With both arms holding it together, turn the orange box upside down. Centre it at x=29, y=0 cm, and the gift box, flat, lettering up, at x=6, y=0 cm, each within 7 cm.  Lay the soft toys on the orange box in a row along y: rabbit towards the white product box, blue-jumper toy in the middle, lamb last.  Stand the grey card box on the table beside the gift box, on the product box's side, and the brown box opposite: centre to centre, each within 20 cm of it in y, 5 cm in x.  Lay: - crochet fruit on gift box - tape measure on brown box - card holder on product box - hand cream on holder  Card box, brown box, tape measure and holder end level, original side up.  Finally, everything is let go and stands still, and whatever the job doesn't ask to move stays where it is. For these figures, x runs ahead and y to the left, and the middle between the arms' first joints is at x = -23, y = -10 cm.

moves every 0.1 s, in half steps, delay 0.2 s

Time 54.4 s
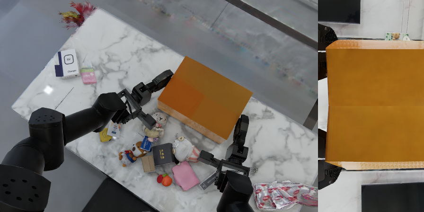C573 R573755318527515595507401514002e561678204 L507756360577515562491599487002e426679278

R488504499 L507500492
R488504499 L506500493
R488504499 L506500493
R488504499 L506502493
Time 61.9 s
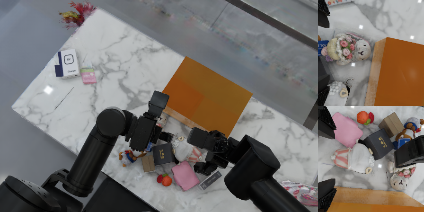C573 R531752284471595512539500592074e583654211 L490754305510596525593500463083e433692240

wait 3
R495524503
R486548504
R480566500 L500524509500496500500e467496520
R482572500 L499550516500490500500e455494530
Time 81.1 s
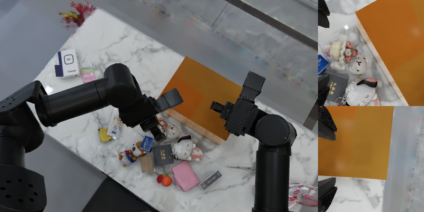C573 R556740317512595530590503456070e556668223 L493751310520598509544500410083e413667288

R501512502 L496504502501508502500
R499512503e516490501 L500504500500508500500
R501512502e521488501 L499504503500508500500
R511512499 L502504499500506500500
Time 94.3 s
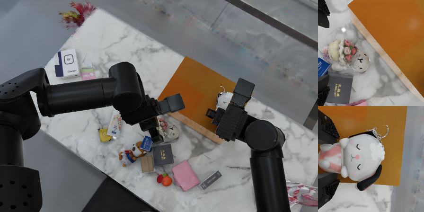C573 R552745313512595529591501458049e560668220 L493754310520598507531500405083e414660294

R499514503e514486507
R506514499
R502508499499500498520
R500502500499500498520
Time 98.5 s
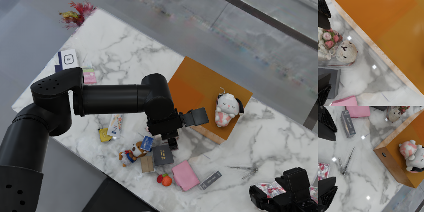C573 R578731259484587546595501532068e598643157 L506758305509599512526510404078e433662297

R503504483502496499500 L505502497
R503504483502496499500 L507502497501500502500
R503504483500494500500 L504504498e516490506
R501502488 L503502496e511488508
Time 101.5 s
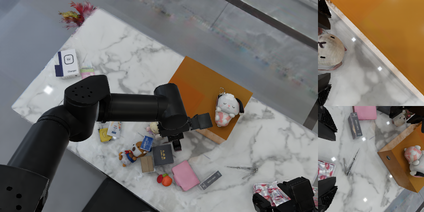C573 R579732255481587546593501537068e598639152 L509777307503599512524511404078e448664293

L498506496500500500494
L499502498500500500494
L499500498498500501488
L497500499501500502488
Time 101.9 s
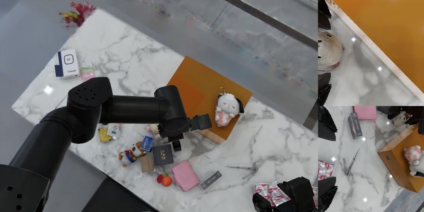C573 R579732255481587546593501537068e598639152 L509780307503599512524511404076e449665293

L500500500501500502488
L500500496498500501488
L500500496499500498488
L499500498500500500488
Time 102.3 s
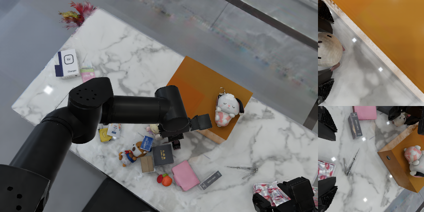C573 R579732255481587546593501537068e598639152 L509780307502599512524511404063e450665292

L497502499500500500488
L497502499500500500488
L496502502500500500488
L496502502500500500488
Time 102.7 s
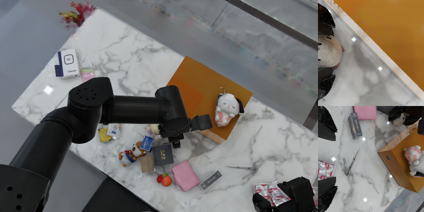C573 R579732255481587546593501537068e598639152 L509780307503599512523511403052e450665293

L494502501501498502488
L494502501501498502488
L494504501501500502494
L494504501500500500494
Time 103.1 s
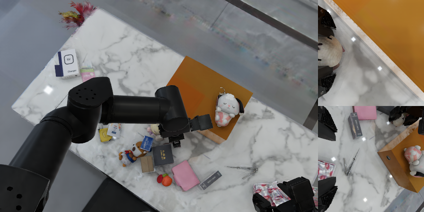C573 R579732255481587546593501537068e598639152 L510779307503599512524511403047e449665293

L495488498500500500494
L495474498501500502504
L499478498
L503490501
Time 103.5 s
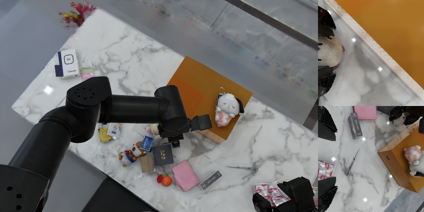C573 R579732255481587546593501537068e598639152 L509778306502599512523511403047e448664293

hold
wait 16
L499476498
L498450496
L502430499
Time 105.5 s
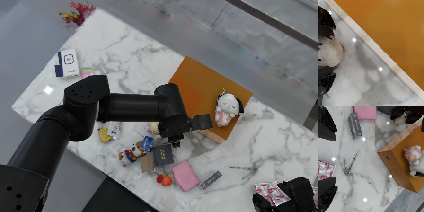C573 R579732255481587546593501537068e598639152 L508775306502599512524511403047e447664294

L503422501
L504416503498492496500
L503412505500484496500
L502410508501482497500
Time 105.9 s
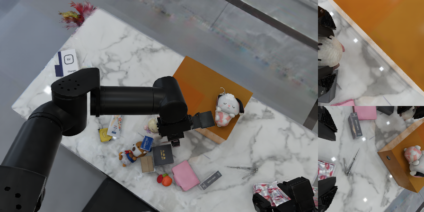C573 R579732255481587546593501537068e598639152 L508761305502599512524511404047e442661297

L500414504498484496500
L503430505498488496500
L502444508501490497500e485468520
L502472504e493476514
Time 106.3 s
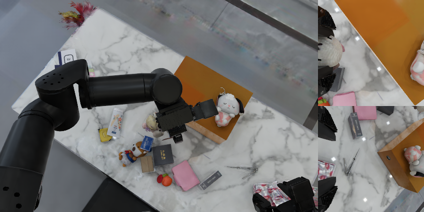C573 R579732255481587546593501537068e598639152 L507744306502599512536511407047e438658299

L498492505
hold
hold
hold
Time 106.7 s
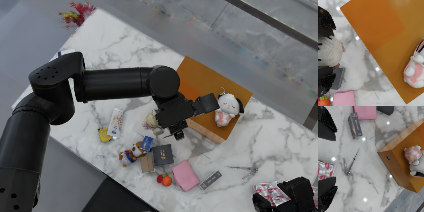C573 R579732255481587546593501537068e598639152 L507738307502599513539511408047e436654302

L511500528502492499500
L522500556502484499500
L519498544502488499500
L521496543501488497500
L526498554501484497500
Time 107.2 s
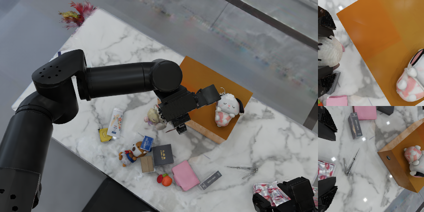C573 R579732255481587546593501537068e598639152 L509739313501599513545511411047e439653302

L529494570503480496500
L523496544503488496500
L521496545504488498500
L527498556501484497500
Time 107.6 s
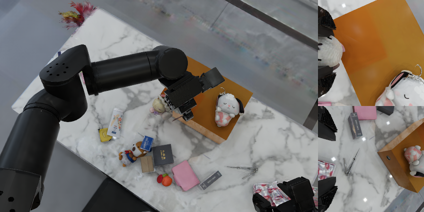C573 R579732255481587546593501537068e598639152 L513739324502599514554511417047e444651303

L529496570503480496500
L520496548502486499500
L521500543502486499500
L522506551501484497500
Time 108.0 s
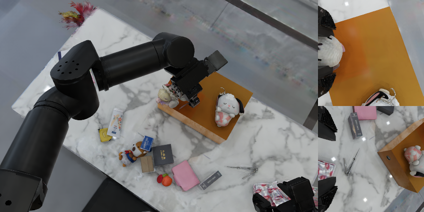C573 R579732255481587546593501537068e598639152 L518738335501599516564511424047e452648303

L522504556504482498500
L516500539504488498500
L511514519502492499500
L504524514500492500500
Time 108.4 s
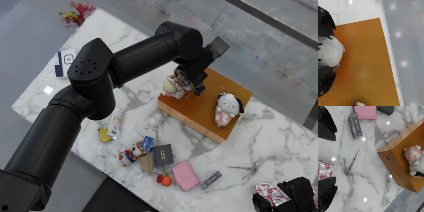C573 R579732255481587546593501537068e598639152 L522739345501599517572511431047e462644301

L503526507500492500500
L503518507503494501500
L504516503
L504516498
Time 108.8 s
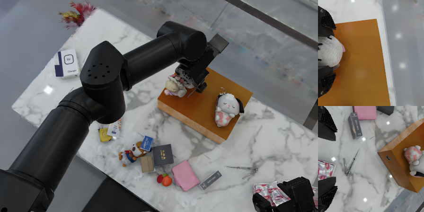C573 R579732255481587546593501537068e598639152 L523743347501598517576511436047e467644299

L500514500
L501514502
L500514500
L502508499
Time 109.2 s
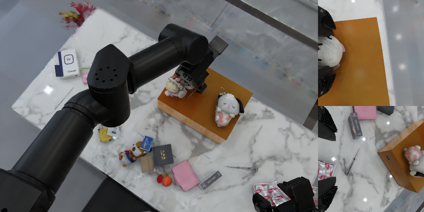C573 R579732255481587546593501537068e598639152 L523746348501598518576511437047e470644297

L500504500500500500526
L502502499500500500526
L502500499500500500521
L502500499500500500510
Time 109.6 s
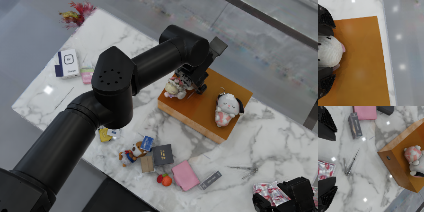C573 R579732255481587546593501537068e598639152 L523748348500598518577511437057e472644296

hold
hold
hold
hold
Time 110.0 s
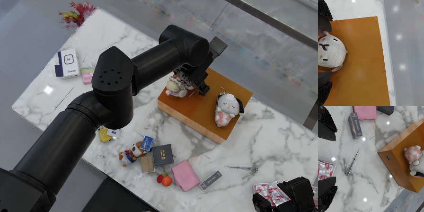C573 R579732255481587546593501537068e598639152 L523748348500598518577511437072e472644296

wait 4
L501468497
L501438497
L505408491
L506392484
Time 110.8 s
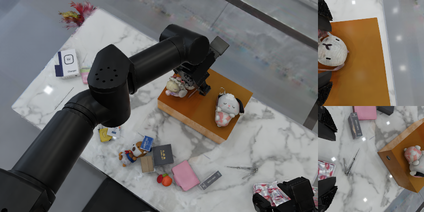C573 R579732255481587546593501537068e598639152 L523744347499598518576512437072e469644298

L507428459499488494500
L503474437502478495500
L497502428498478496500
L500506429498480496500
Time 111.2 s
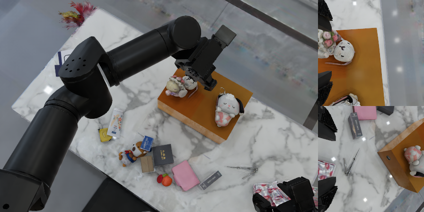C573 R579732255481587546593501537068e598639152 L524726343499598520580513442072e457646302

L497508428500478496500
L497514419500476496500
L497510446501484497500e469508499
L494512450502486499500e476490509
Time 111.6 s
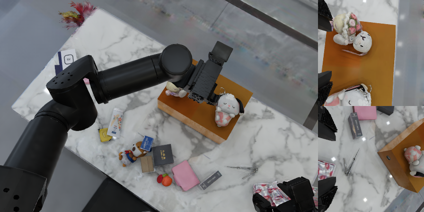C573 R579732255481587546593501537068e598639152 L524727328499598521590510457072e447657299

L494510441503480501500
L495514425502480499500
L494510450502488499500
L491516453503486501510e500486509
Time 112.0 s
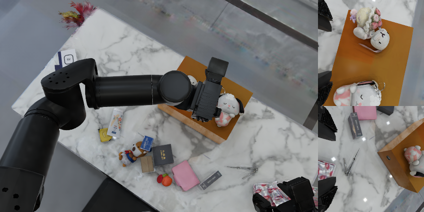C573 R579732255481587546593501537068e598639152 L525729317498598522595509471072e442657300

L494520445503478501510e511486508
L495526429502478499508
L497518453502488499500
L497524455503488501500e519500498
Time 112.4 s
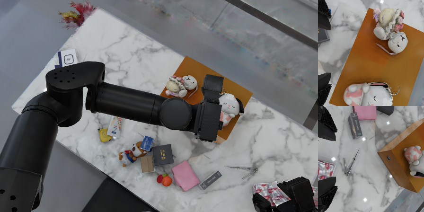C573 R579732255481587546593501537068e598639152 L524732306495597523599508485079e442656300

L495534447502478499500e528504493
L499540432502480499500
L497528455502488499500
L496530453500486500500
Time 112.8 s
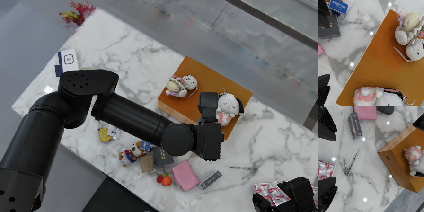C573 R579732255481587546593501537068e598639152 L524737296494597525600507499082e446657299

L496538449502478499500e539514479
L495546434502478499500e548520471
L495532456503488501500
L496532458503486501500
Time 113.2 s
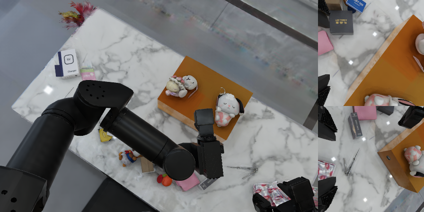C573 R579732255481587546593501537068e598639152 L524744286492596525599505513082e453661295

L497538451502478499500
L494548432500478500500e546524456
L494532454500486500500e538508473
L496528458503488501500
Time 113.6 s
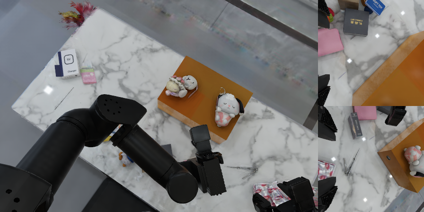C573 R579732255481587546593501537068e598639152 L524751277490596526596503527082e460665288

L497530461502482499500
L496534449500484500500
L495528462500486500500e526512466
L497520470500490500500e524504475
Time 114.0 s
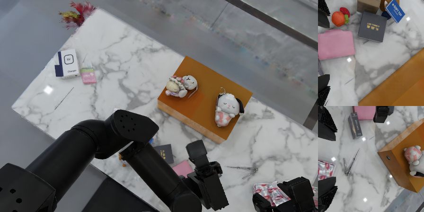C573 R579732255481587546593501537068e598639152 L524757268487596526592502538082e466668281

L497516479501492502500
L496514482500494500500
L495514480500496500500
L495512485500494500500
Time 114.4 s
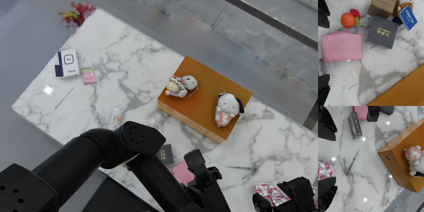C573 R579732255481587546593501537068e598639152 L524761263486596525589501545082e470671276

L496510482
L497510484500494500500
L497512484500494500500
L496510486
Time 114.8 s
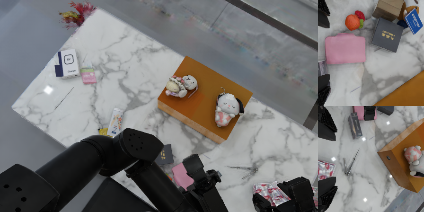C573 R579732255481587546593501537068e598639152 L524762261486596526588500548082e469674272

L496504491
L498500496
hold
L498500496
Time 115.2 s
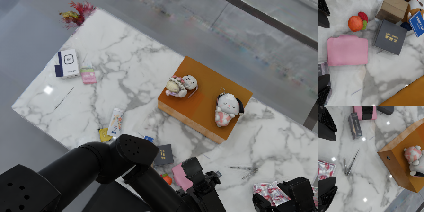C573 R579732255481587546593501537068e598639152 L524764259486596526587500549082e467677268

L498500496
hold
L493526503
L487552510
L480564514
L481562516
L484556514
L485550511
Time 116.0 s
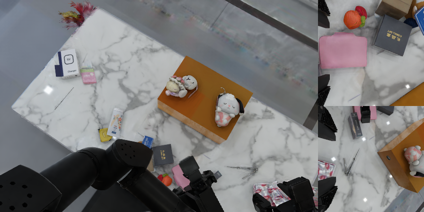C573 R579732255481587546593501537068e598639152 L522773261486596526587499549082e465680265

L492528506498498501460
L496508500498498501460
L500502500500498500460
L499502503500498500460
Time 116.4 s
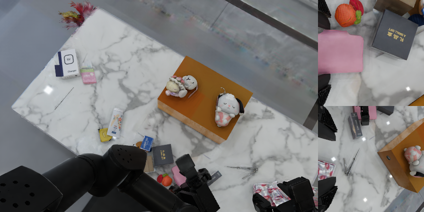C573 R579732255481587546593501537068e598639152 L520781263485596525587500550077e463682261

L498502501500500500460
L498502501500500500460
L498476501
L498450501
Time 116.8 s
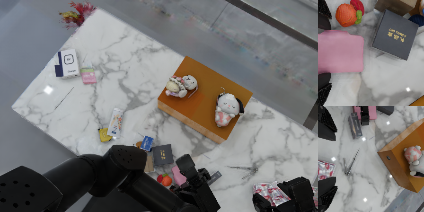C573 R579732255481587546593501537068e598639152 L520781263485596525586500550075e463682262

L503424507
L502410510
L505424511
L502446510
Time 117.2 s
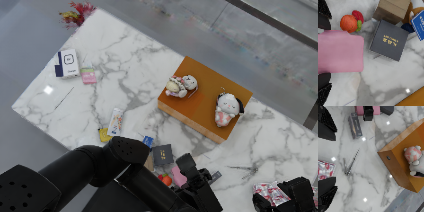C573 R579732255481587546593501537068e598639152 L520769262484596523586502551075e463679268

L499474507
L501490506
hold
hold
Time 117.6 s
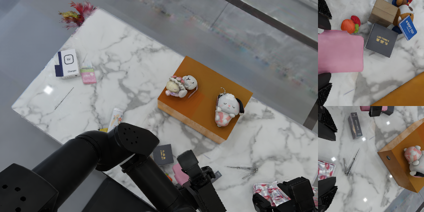C573 R579732255481587546593501537068e598639152 L520760263485596525586500551075e466673275

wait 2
L477500522502502499490
L455500541
L446500554503504501490
L450498553
